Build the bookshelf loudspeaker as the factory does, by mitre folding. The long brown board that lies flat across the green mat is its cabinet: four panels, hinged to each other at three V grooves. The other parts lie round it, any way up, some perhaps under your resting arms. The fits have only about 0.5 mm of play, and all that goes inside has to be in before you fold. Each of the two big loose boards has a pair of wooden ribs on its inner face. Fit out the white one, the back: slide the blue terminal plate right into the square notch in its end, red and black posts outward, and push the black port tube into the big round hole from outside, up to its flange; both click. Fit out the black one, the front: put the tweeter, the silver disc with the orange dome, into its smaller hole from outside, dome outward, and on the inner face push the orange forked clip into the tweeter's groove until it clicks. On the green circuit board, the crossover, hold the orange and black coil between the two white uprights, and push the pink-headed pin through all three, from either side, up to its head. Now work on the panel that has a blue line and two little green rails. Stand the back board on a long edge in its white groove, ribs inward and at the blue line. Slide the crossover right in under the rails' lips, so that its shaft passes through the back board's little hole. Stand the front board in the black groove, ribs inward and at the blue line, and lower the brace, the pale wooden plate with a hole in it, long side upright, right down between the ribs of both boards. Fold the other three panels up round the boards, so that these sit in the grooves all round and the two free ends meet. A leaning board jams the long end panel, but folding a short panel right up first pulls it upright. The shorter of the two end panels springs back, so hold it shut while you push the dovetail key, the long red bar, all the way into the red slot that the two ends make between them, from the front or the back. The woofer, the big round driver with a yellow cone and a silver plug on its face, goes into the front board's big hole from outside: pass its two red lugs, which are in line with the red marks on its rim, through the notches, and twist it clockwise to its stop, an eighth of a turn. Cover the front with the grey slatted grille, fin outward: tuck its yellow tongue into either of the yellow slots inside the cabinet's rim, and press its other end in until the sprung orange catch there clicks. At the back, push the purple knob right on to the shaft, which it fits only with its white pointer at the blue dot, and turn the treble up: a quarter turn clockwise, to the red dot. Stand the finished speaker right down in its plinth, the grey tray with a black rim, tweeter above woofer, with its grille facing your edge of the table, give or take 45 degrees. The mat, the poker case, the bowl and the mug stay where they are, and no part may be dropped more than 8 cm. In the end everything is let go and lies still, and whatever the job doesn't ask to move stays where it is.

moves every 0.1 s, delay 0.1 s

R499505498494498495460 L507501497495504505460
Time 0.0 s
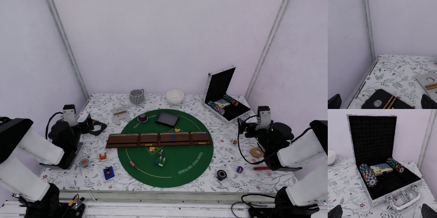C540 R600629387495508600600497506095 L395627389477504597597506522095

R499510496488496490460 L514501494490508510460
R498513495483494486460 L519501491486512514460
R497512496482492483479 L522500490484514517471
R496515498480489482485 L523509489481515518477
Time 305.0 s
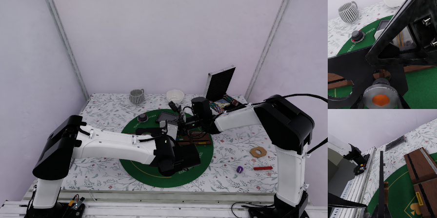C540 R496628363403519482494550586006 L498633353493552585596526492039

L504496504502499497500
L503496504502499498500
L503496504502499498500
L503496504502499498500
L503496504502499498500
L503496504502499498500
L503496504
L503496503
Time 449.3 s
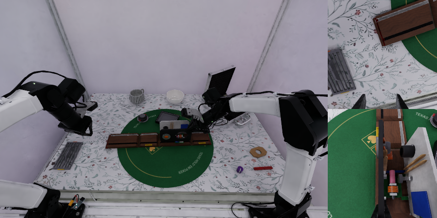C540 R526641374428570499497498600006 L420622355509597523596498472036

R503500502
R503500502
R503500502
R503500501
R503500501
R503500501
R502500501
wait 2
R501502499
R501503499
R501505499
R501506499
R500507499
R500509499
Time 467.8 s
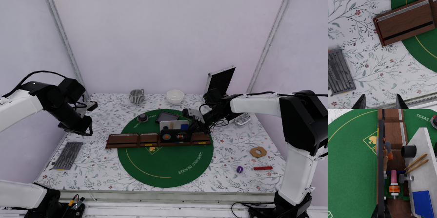C540 R526641374427568499497498600006 L420622355509597523596498472036

R498513499499500497495
R498513499499500497495
R498513499499500497495
R498513499499500497495
R498513499499500497495
R498512499499500497495
R498513499499500497495
R498513499499500497495
R498513499499500497495
R498504499499500497495
R498494500499500497495
R498492499499500497495
R498490499
R499491498
R499491496
R499492493
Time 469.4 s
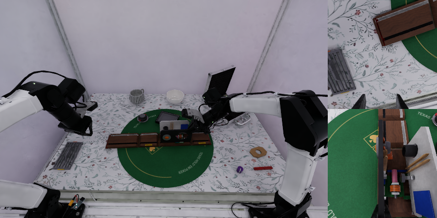C540 R526641373429570498497499600006 L420622355509597523596498472036

R500493490
R500496491
R497494496501500503495
R495492499502500503495
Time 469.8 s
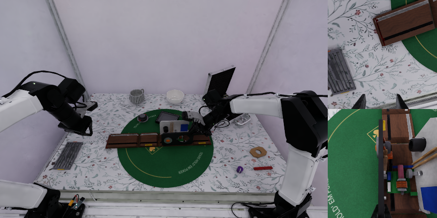C540 R527642370431572497497501600006 L420622355509597523596498472036

R495494500502500503495
R495497501502500503495
R495497502502500503495
R496498503502500503495
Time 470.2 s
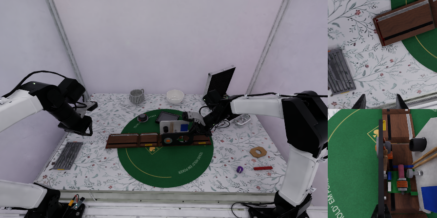C540 R527643370431572498497500600006 L420622355509597523596498472036

R496498503501500503495
R496498503
R496498503
R496498503
R496498503
R496498503
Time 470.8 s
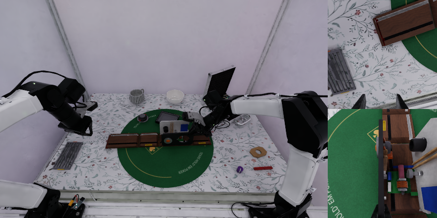C540 R527643370430572498497500600006 L420622355509597523596498472036

R496498503
R496497503
R496497503
R497497503
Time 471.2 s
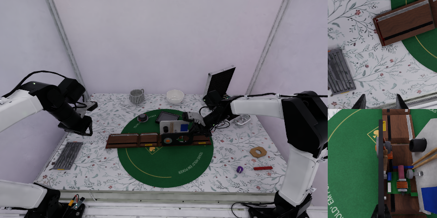C540 R527643370430572498497500600006 L420622355509597523596498472036

R497497503
R497497502
R498497501
R498497501
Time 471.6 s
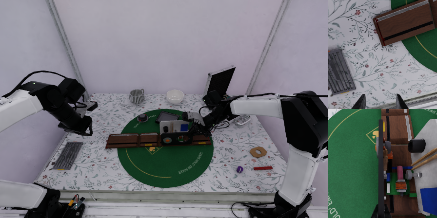C540 R527643371430571498497499600006 L420622355509597523596498472036

R498497500
R498497500
R499497500
R499497500
R499497500
R499497500
R499497500
R499497500
R499497500
R499497500
R499498500
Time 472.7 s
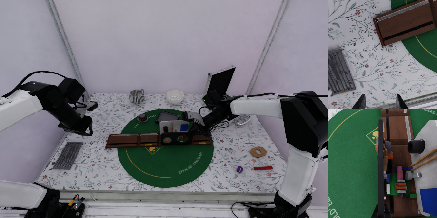C540 R527643371429571498497500600006 L420622355509597523596498472036

R499498501
R497498500
R495499500
R497499503
R499499506
R501499509
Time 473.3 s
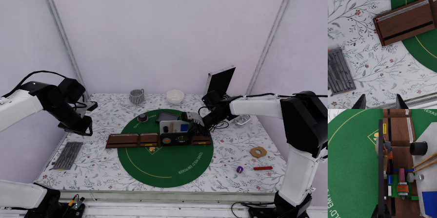C540 R526642370429571498496499600006 L420622355509597523596498472036

R501499510
R502501509
R503501509
R504502508
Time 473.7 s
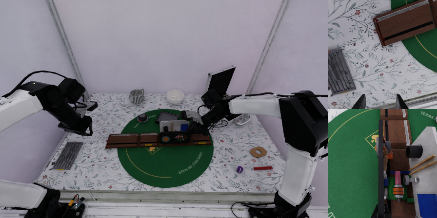C540 R525642372429570498496498600006 L420622355509597523596498472036

R504502507
R504502507
R504502508
R505502507
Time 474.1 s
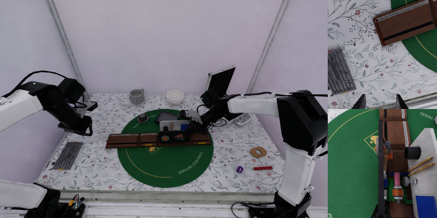C540 R524642373428570498496499600006 L420622355509597523596498472036

R505502506
R506502505
R506502504
R506502504
R506502504
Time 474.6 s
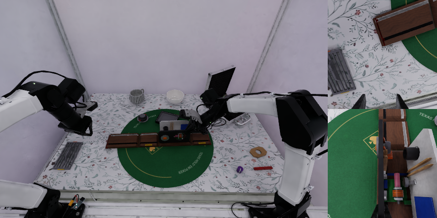C540 R524642374429570498496499600006 L420622355509597523596498472036

R505502503
R503501502
hold
hold
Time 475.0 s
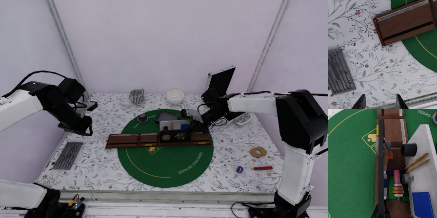C540 R525642374429570498496499600006 L420622355509597523596498472036

hold
R499501498
R499500495
R499501495
R499502495
R500503496
R501504497
R501504497
R500504497
R500504496
R500504497
R501504497
R501503498
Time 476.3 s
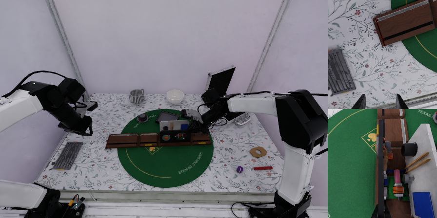C540 R525643374429570498496499600006 L420622355509597523596498472036

hold
hold
hold
R501500501
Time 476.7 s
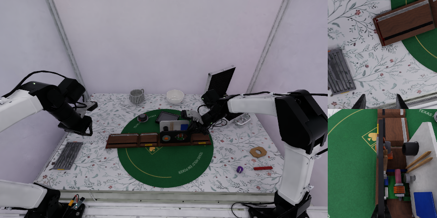C540 R525643374429570498496499600006 L420622355509597523596498472036

R502500503
R502500504
R502500505
R501501505
R500501505
R500502506
R500502506
R500503506
R499504505
R500504505
R499504505
R499504505
R500504505
R500504505
R499504505
R500504505
R500504505
R500504504
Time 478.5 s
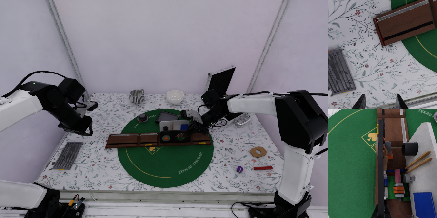C540 R525643374429570498496499600006 L420622355509597523596498472036

R501504503
R501504502
R501504502
R501504502
R502502502
R503500502
R503499502
R503498503
R503498503
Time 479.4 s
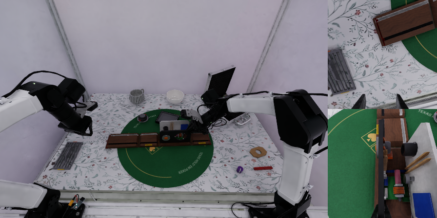C540 R525643375428570497496500600006 L420622355509597523596498472036

R503498503
R503498503
R503498503
R503498503
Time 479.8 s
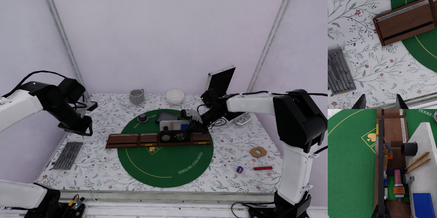C540 R525643375429570497496501600006 L420622355509597523596498472036

R503498503
R503498503
R503498502
R501497500
R501497500
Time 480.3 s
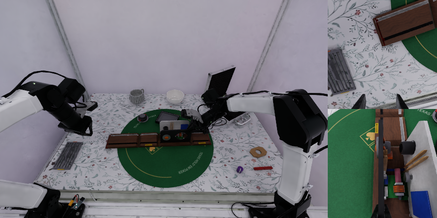C540 R526644376429570497496500600006 L420622355509597523596498472036

R500497500
R500498500
R500498500
R500498500
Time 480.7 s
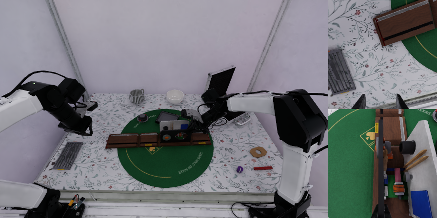C540 R526644376429571497496500600006 L420622355509597523596498472036

R500498500
R500498500
R500498500
R500498500
R500498500
hold
R500498500
hold
hold
R500498500
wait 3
R500499500
R500500500
R500501500
R499502500
R499503500
R499504500
R499504500
R499504500
R499504500
R499504500
R499504500
R499504500
R499504500
R499504500
R499504500
R499503500
R499503500
R499503500
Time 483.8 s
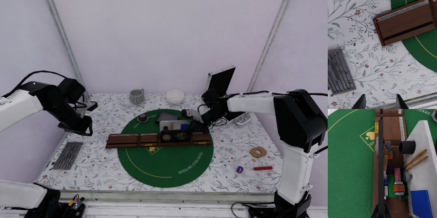C540 R526644376429570498496499600006 L420622355509597523596498472036

R499503500
R499503500
R499503500
R499503499
R499503499
R499503499
R499503499
R499503499
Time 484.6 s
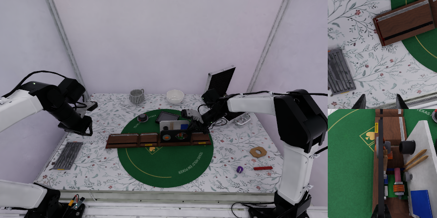C540 R526644376429570498497499600006 L420622355509597523596498472036

R499503500
R499503499
R499503500
R499503499
R499503500
R499503497
R499502495498500500495
R500504496
R501506496497500499495
R502507497
R502509497498500498495
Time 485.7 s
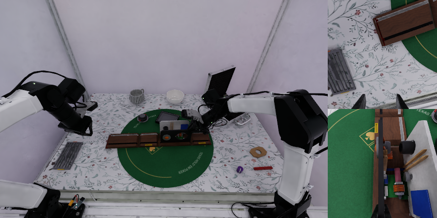C540 R526644375429570498497499600006 L420622355509597523596498472036

R502510497498500498495
R502510497
R502508498498500498495
R501506498
R501506498
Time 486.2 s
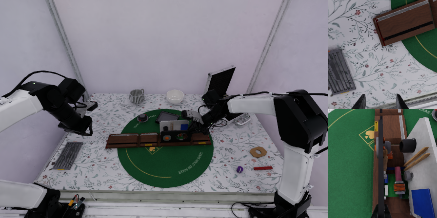C540 R526645375429570499497499600006 L420622355509597523596498472036

R501506498498500498495
R501506498
R501506498
R502506498
R502506499
R502506499
R501505498
R501505498
R501505498
R500502499499500500495
R499500500500499501495
R499499500
R498499500
R498500500
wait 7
R498499501
R498498501
R498498501
R498497501
R498497501
R498497501
R498497501
R498497501
R498497501
R498497501
R498497501
R498497501
R498497501500500500517
R498497501500500500517
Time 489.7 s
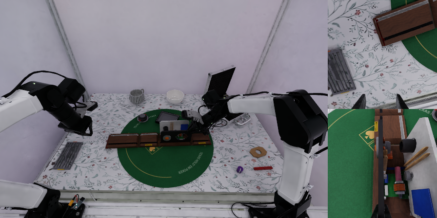C540 R526645375429570499497499600007 L420622355509597523596498472036

R498497500500500500516
R496491499
R495487499501499503500
R496488499501499503500
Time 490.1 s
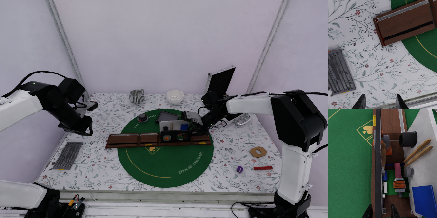C540 R527647376430572499498499600023 L420622355509597523596498472036

R496489497
R497491496
R497492496
R497492496
R498493496
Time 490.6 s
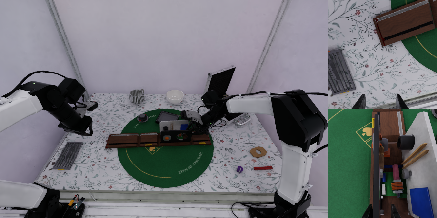C540 R526646376430571499498498600023 L420622355509597523596498472036

R499495497
R500499498
R501502498
R501504499
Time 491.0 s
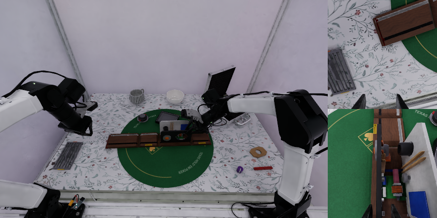C540 R525643376428570500497497600023 L420622355509597523596498472036

R501504499
R501504499
R501503499
R501503499
R501503499
R501503500
R501503500
R501503500
R501503500
R501503500
R501503500
R501503500
R501503500
R501503500
R501503500
R501503500
R501503500
R509495501500500500540
R517488502500500500540
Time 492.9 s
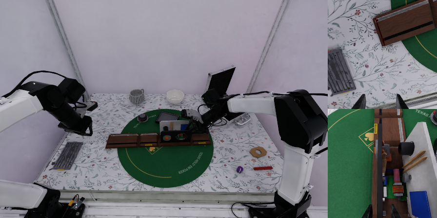C540 R526643376428570499497498600036 L420622355509597523596498472036

R524482502500500500529
R527475503501500501505
R530468504504499500500
R531461503507498500500
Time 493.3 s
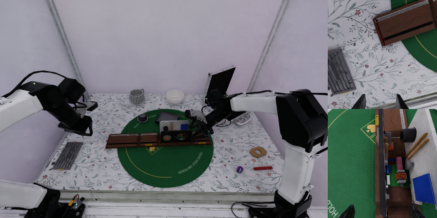C540 R532644375431572496499504600066 L420622355509597523596498472036

R536465500511497497500
R543473497513497492500
R539482496512497491500
R543496492511498485500
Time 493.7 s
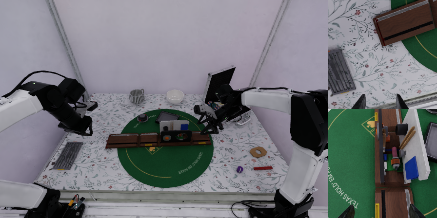C540 R543636376433574502499496600066 L420622355509597523596498472036

R547508489511498481500
R542511490509498482500
R546510492510498481500
R548509495511497479500
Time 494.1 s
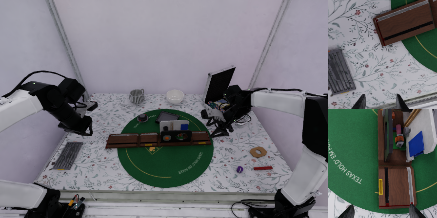C540 R553639372443582505497491600066 L420622355509597523596498472036

R544508494510497481500
R547509493510496479500
R549509493509496478500
R545508494508496480500
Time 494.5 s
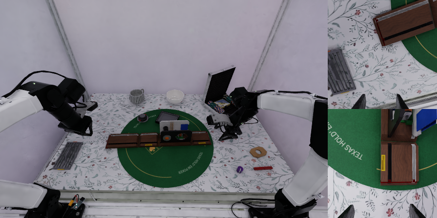C540 R563642370455589509494486599066 L420622355509597523596498472036

R548509493507496479500
R550509492507495477500
R545508492506495479500
R548508493505494478500
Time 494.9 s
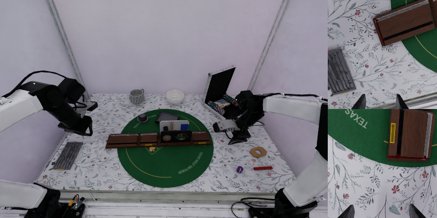C540 R574646368470595512489484598066 L420622355509597523596498472036

R551508493504494477500
R547507493503495478500
R550508492502494477500
R550506492502493476500
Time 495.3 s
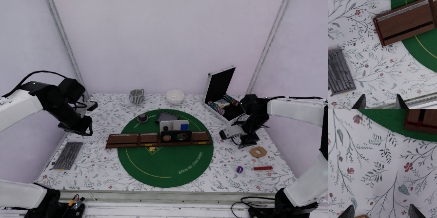C540 R586650365488599512481486597066 L420622355509597523596498472036

R547505493502494478500
R545504494501494479500
R541502497502494481500
R538501498502494482500
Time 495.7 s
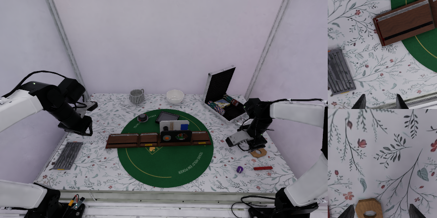C540 R597653362503599510475491597066 L420622355509597523596498472036

R535501498501495484500
R527498499502495487500
R524497500502496488500
R522498499501497489500
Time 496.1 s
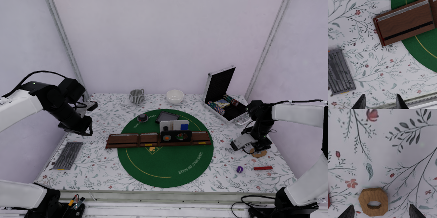C540 R603655361512599509471495596066 L420622355509597523596498472036

R522498499501497490500
R522498500501497490500
R522499499501497490500
R521499498500497490500
